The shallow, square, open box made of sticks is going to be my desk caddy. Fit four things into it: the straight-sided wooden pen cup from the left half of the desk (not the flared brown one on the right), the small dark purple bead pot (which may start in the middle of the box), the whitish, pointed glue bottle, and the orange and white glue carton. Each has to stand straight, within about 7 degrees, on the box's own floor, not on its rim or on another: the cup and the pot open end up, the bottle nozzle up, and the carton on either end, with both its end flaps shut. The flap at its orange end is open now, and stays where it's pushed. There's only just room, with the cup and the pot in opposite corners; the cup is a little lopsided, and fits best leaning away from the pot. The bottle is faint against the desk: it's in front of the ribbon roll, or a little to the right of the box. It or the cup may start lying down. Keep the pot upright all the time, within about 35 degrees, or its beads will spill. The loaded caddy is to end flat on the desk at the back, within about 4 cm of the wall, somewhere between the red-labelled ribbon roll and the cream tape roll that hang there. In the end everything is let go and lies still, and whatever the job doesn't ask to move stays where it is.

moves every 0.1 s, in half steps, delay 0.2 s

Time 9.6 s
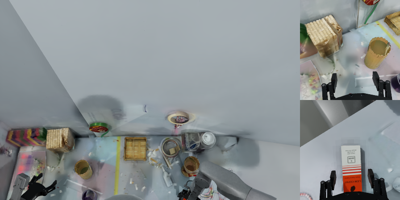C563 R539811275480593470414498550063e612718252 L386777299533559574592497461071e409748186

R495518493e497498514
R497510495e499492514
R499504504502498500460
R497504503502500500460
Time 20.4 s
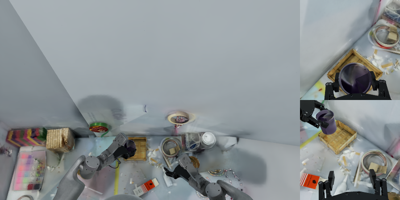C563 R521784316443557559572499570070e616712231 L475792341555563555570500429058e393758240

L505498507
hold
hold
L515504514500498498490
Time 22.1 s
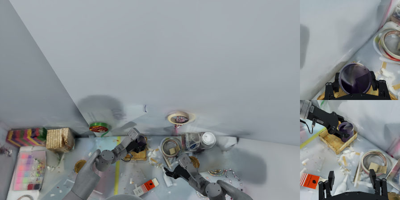C563 R521784316443557559572499570070e616712231 L486807351555562555571500429058e406763248

L500498502502500500514
L500498502502500500514
L500498500502500500512
hold
hold
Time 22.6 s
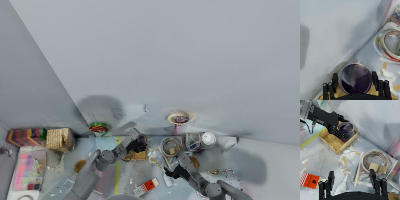C563 R521784316443557559572499570070e616712231 L486806351555562556571500430068e406763248

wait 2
L490490490
L481480482
L467470462
L459464444500502498500
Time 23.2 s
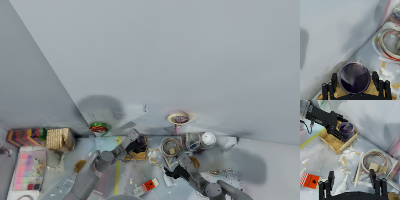C563 R521784316443557559572499570070e616712231 L485805349555562556571501429070e404763246

L456476411501508496500
L457490386503514495500
L461508369503516495494
L466516366501516494494
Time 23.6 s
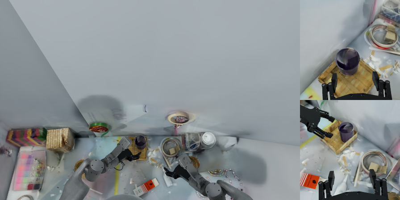C563 R521784316443557559572499570070e616712231 L478799336559559555568500426070e394758235

L473524363502516492500e452430401
L474528365502516492500e462428410
L480534365501516494500
L484536368501516494500
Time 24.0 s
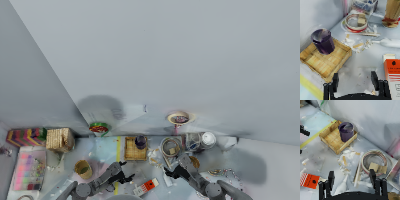C563 R521784316443557559572499570070e616712231 L473801310569553549558500419065e382745216

L497536393501510494500
L502540416500506498500
L514532456
L517524487500500500500e524524485
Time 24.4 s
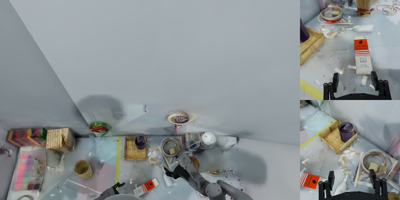C563 R521784316443557559572499570070e616712231 L471806287575549544550500414065e377734206

L511510505e519520490
L503504505
L497502503
hold
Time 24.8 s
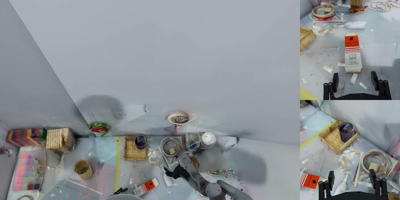C563 R521784316443557559572499570070e616712231 L474810283576548544550500413065e380736203

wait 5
L510508508
L522514513
L535520518
L540524521498498498500
L535518520
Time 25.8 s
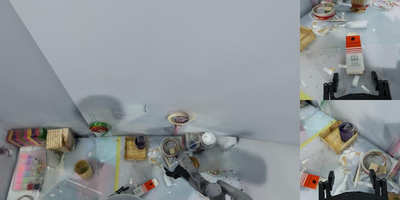C563 R521784316443557559572499570070e616712231 L476812285576549544550500413065e382740204

L526512514
L515508507
L510504502
L506502499500502500460
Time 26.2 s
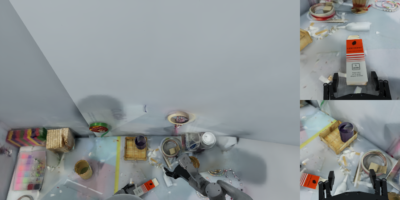C563 R521784316443557559572499570070e616712231 L482816289575548544551499414065e387746205

L506502499500502500460
L504502499500500500460
L502502498500500498463
L500502498500500500463
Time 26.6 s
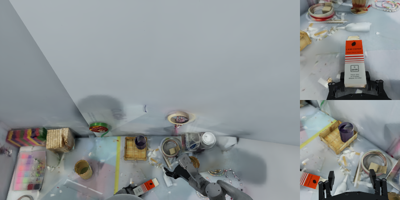C563 R521784316443557559572499570070e616712231 L483816289576548544550500414038e388747206

L501502496500500500463
hold
hold
hold
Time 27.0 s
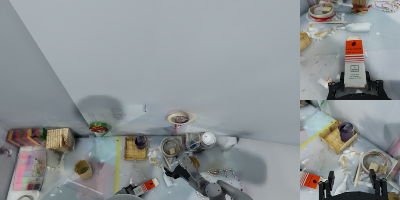C563 R521784316443557559572499570070e616712231 L483816289576548544551500414038e388747206

L500486498
L500470500500502502490
L495454505497522514490
L492448510493542523490
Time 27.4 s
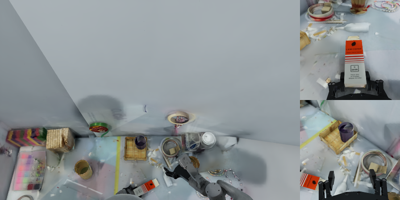C563 R521784316443557559572499570070e616712231 L483815288576549544550499414038e387747207

L488444528498550530490
L487446532501552533490
L489452530503552533490
L491456533505552532490
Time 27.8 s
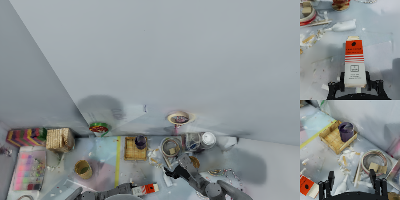C563 R521784316443557559572499570070e616712231 L481808288575564517523499403038e381745220

L493458533509552533490
L492462535511550535490
L492462535515550534490
L492464535517552534490
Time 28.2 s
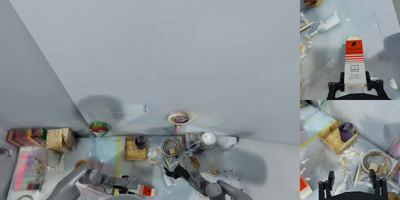C563 R521784316443557559572499570070e616712231 L478801292558581492485501401038e381745245

L492468535519554533490e519422639
L492468537522552531490e516386641
L482472543527552535490
L485472542530552533490
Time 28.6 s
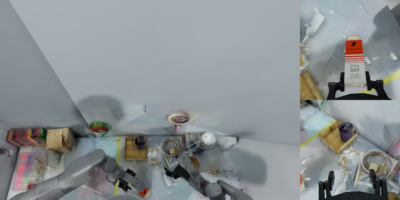C563 R521784316443557559572499570070e616712231 L477795296532593484449503414038e386736270

L487474540532554530490
L487474542537554528490
L489474541539554527490e541408548
L491476539540556523490e537418537
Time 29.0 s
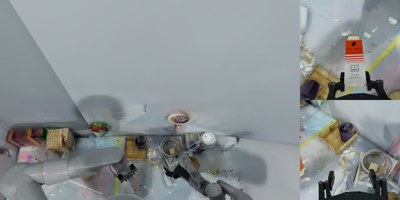C563 R521784316443557559572499570070e616712231 L474791304507600498421504439038e393716289

L491478543541556519490
L491482541541554517490
L494486538538546512490
L495490532533540507490e509440504
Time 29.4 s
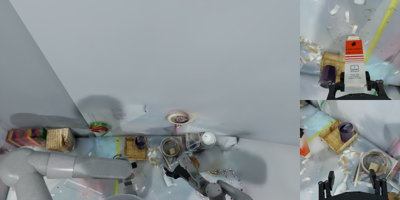C563 R521784316443557559572499570070e616712231 L472787314496596527403503475038e399701296

L494494525521526505490e512440503
L493494525513514505490
L499496514506506501490
Le504488501
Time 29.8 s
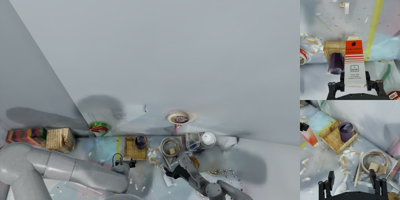C563 R521784316443557559572499570070e616712231 L471785320500589546400501499038e401692297

Le504488501
hold
hold
hold
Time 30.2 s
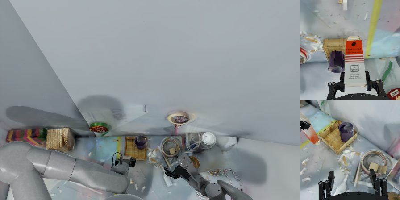C563 R521784316443557559572499570070e616712231 L471785322500588548400500500038e401690297

L503496515499502496490
L506494528497502493490
L501496541
L503500542e510482502
L501506541e515482505
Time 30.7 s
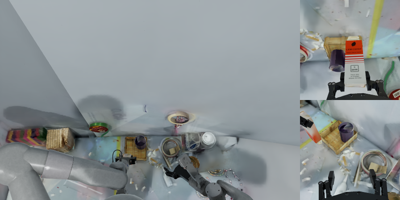C563 R521784316443557559572499570070e616712231 L471785325503588546400503502038e400689296

L499508543
L499514553
L500520564
L499524569
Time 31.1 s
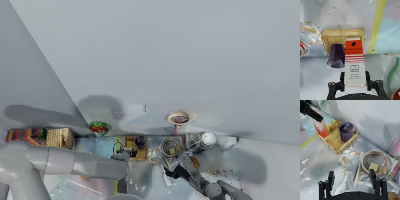C563 R521784316443557559572499570070e616712231 L472786334504588547400503502038e402688297

L499526569
L498528557
L499530543
L498528526
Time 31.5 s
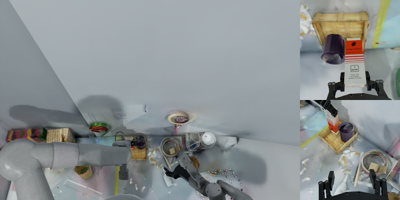C563 R521784316443557559572499570070e616712231 L472790347504588547400503501038e405690298

L500526518e505526503
L500524510e502524502
L501520504
L502510502
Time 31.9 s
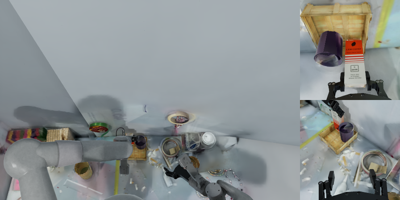C563 R521784316443557559572499570070e616712231 L472795353503588547400503501038e407694300

L502504500
hold
hold
hold
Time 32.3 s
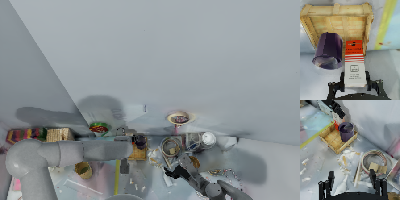C563 R521784316443557559572499570070e616712231 L472797354503588547400503501038e407696300

L500504498
L500506498
L500506498
L500506498
L500506498
L500506498
L500506498
L500506498
L501506496
L501506496
L501504496498500500518
L501504496498500500518
L501504496498500500515
L500500500
hold
